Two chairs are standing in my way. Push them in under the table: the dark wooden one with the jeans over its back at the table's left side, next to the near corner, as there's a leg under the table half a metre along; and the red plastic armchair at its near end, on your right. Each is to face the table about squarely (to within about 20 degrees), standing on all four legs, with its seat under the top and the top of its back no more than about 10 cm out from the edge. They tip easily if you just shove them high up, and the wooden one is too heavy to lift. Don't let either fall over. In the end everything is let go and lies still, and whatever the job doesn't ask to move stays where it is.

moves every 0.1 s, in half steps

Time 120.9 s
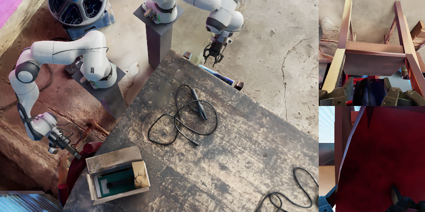C576 R380999295575512435491599508088e330914403 L576999462469562428592500461057e573921481

R576534499503504506500
R580532508503504506500
R582532513503502506500
R585530520503502506500e501514498
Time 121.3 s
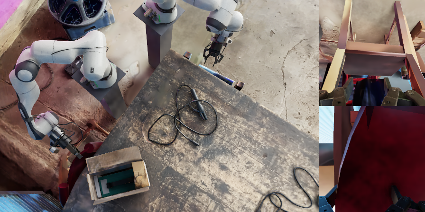C576 R381999296574512433491599509088e330914404 L576999462469562428592500461057e573921481

R591530525502500505500
R597530531502498505500
R608530532502496505500e501516498
R617530533502496505500
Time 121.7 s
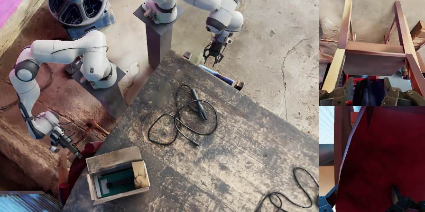C576 R381999296573512433492599509088e330914405 L576999462469562428592500461057e573921481

R621532533501496507500e501520494
R624532532501496507500
R629534528501496507500e502522492
R633532528501496507500e502522492
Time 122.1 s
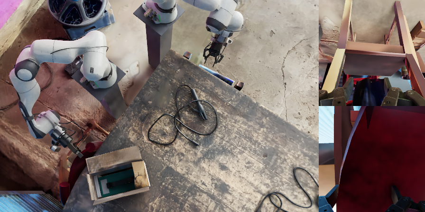C576 R382999297573511432493599509088e330914405 L576999462469562428592500461057e573921481

R500500500500500500500
R500500500
R489500499
R496502500
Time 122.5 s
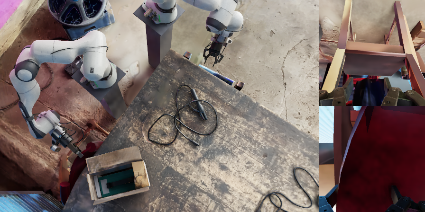C576 R382999297573511432493599509088e330914405 L576999462469562428592500461057e573921481

hold
hold
hold
R479496521
R459490541
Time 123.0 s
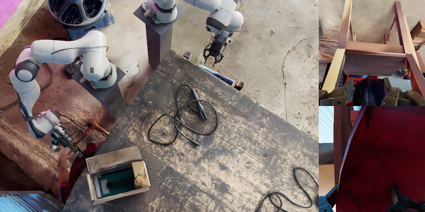C576 R382999298573511432494599509088e330913405 L576999462469562428592500461057e573921481

R447488551
R433482563
R434476566e496472564
R440476563e499478568
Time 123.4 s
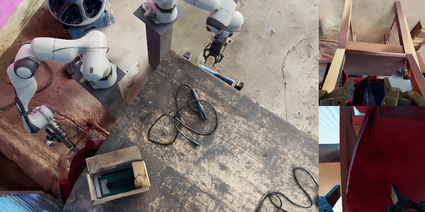C576 R373999306573512433493599510088e330910409 L576999462469562428592500461057e573921481

R459478546
R468480537
R476484530
R479486530
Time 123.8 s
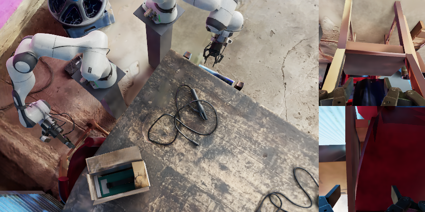C576 R367999311572511432494599509088e330909415 L576999462469562428592500461057e573921481

R480486528e502492538
R480488528e501496539
R480486523
R480484519
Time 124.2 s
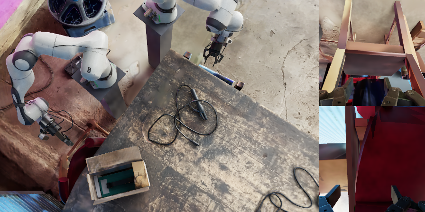C576 R364999314573512433493599510088e330908417 L576999462469562428592500461057e573921481

R481484514
R483484514
R487484511
R491486509e501500530
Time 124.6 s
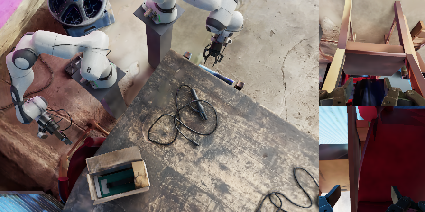C576 R362999316573511432494599510088e330908419 L576999462469562428592500461057e573921481

R494488506e502502529
R495488504
R496488500
R498490499
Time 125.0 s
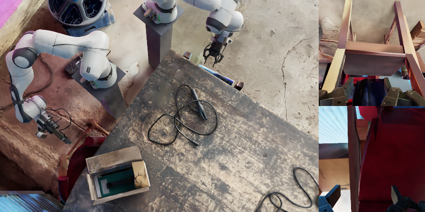C576 R361999317573512433493599510088e330908420 L576999462469562428592500461057e573921481

R501492498
R503494499
R505498498
R507502499
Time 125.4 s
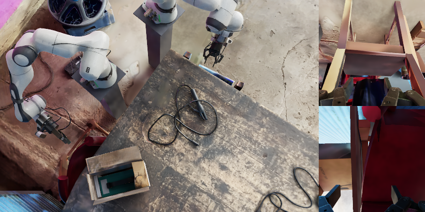C576 R361999317573511433493599509088e330908422 L576999462469562428592500461057e573921481

R505504498
R504506497
R501504498
hold
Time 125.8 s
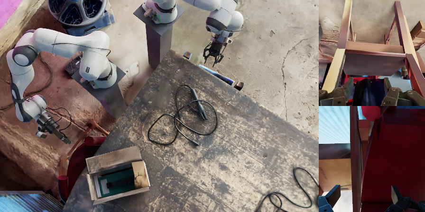C576 R362999317573511432494599509088e330909423 L576999462469562428592500461057e573921481

hold
hold
hold
R501518507514504496490
R502536513529508489490
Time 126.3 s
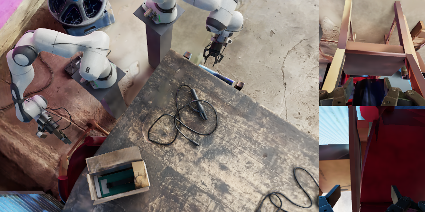C576 R361999317572512432494599512084e330909423 L576999462469562428592500461057e573921481

R506550517541512484482
R508558523546514480490
R508560523548514479482e498494487
R507560520548516479490e498494483
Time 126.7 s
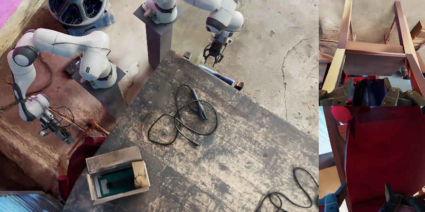C576 R363999320570521432505594534065e330909423 L576999462469562428592500461057e573921481

R505560516550516480482
R506560517548516479490
R506562517550516480481
R507564516550516480490e497498464
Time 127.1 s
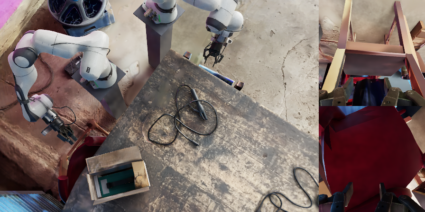C576 R364999323568530433517582554046e330909421 L576999462469562428592500461057e573921481

R508562514550516480481e498500462
R509560512550516480490
R513562510550516480483
R516566509551516478492
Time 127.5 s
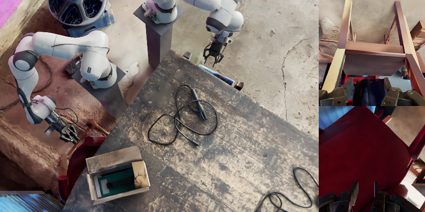C576 R366999324566539436530564571028e330910417 L576999462469562428592500461057e573921481

R522570501550516480490e499516440
R526576494552516481500e501524436
R528578483550518480494
R532578479550518480500
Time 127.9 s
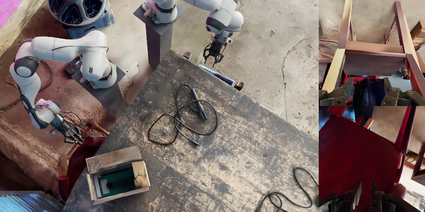C576 R372999323567547443541540582020e330913410 L576999462469562428592500461057e573921481

R531578474549516482493
R527580472549516482500
R523578471551516483493e518534405
R520574472551516483500e522532407
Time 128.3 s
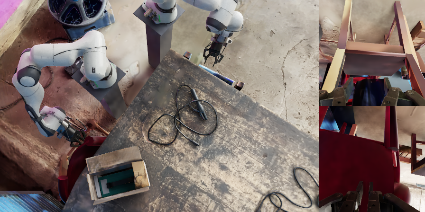C576 R379999319569553450550514585013e331917399 L576999462469562428592500461057e573921481

R521568470539514487500
R522566473524508493500
R523562476514506499500
R520556477509504500500
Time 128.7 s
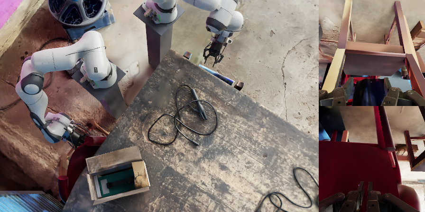C576 R385999316570556455553501585011e333922391 L576999462469562428592500461057e573921481

R515548476504504500500
R503536479e511532481
R498530478
R497526480
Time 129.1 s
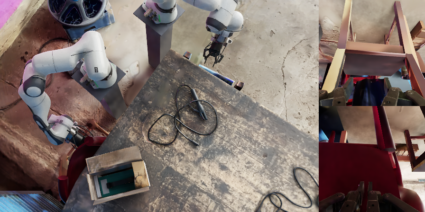C576 R389999314570556455554500584011e334926390 L576999462469562428592500461057e573921481

R499524481
R501524482
R502526485
R502528485
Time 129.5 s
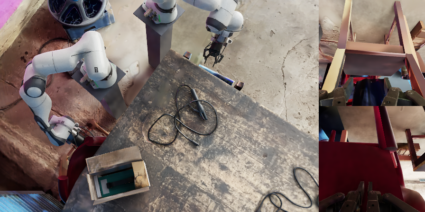C576 R390999312570555455555500584011e335928389 L576999462469562428592500461057e573921481

R501528487
R497526489
R493522492
R490520494
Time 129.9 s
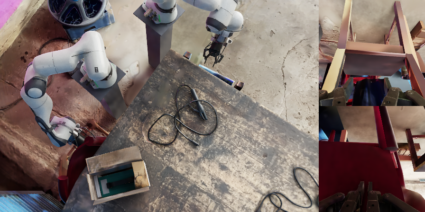C576 R392999311570555455554500584011e335929389 L576999462469562428592500461057e573921481

R488518493
R487518495
R489518496
R490516497
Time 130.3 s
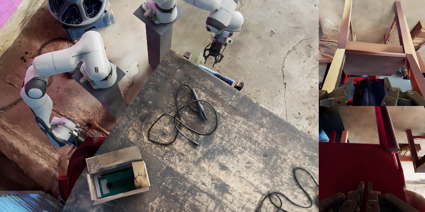C576 R391999310569556455555500584011e336930388 L576999462469562428592500461057e573921481

R496514500
R498510503
R498506503
hold
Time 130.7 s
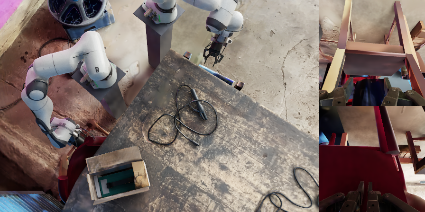C576 R390999310569557456555499584011e336930386 L576999462469562428592500461057e573921481

hold
R500496500
R500494500
R502494501
R502494501
R502494501
R502494501
R500494500
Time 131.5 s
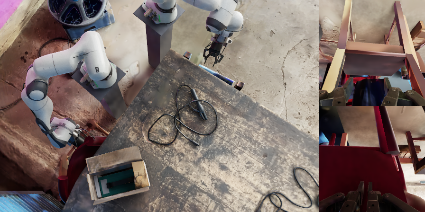C576 R390999310569557455555499584011e336930386 L576999462469562428592500461057e573921481

R500496500
R499496502
R499496502
hold
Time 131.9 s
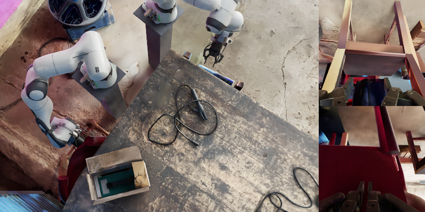C576 R390999310569557455555500584011e336930386 L576999462469562428592500461057e573921481

hold
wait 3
R512498495
R523500488
R532502479
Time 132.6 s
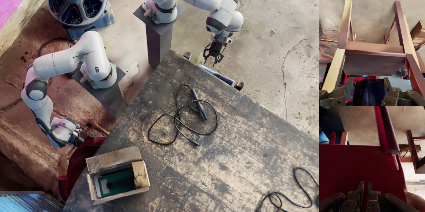C576 R391999310569556455555500584011e336930386 L576999462469562428592500461057e573921481

R540506474501498503500
R542512470
R544516470504498505500
R542518473504498505500
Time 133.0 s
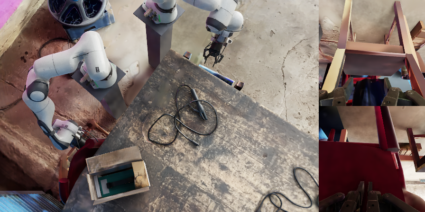C576 R396999306570556455554500584011e337931384 L576999462469562428592500461057e573921481

R538520477
R530520480
R525522480e519514469
R521522479e519514469
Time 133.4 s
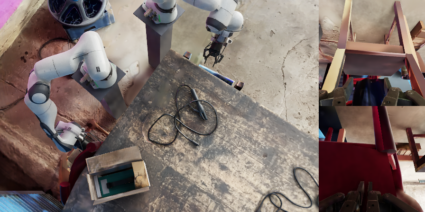C576 R400999305569557456554499584011e339932382 L576999462469562428592500461057e573921481

R524522477
R528520474
R532518472
R535516469
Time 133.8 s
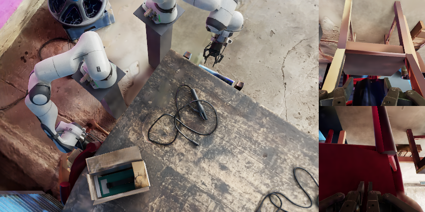C576 R401999305568558456554499584011e340932380 L576999462469562428592500461057e573921481

R542516466e526518462
R543512464e527518460
R546510462
R549508461
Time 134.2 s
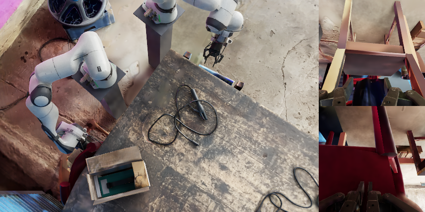C576 R401999304567560456555499584011e341932378 L576999462469562428592500461057e573921481

R554506457
R557502456
R557500454497496498500e530516459
R557498454495496497500e529516461
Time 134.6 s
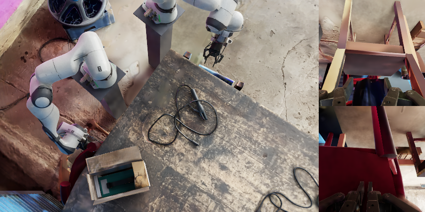C576 R402999304567561457555499584011e342933376 L576999462469562428592500461057e573921481

R553496454496496495500
R549494454496496495500
R542490453494498494500
R500500500500500500500
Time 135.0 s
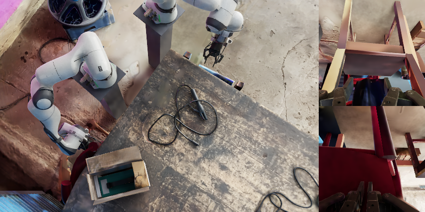C576 R404999305567562458554499584011e343933374 L576999462469562428592500461057e573921481

R500500500
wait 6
R504500497
R511502492
R519504490499498497500
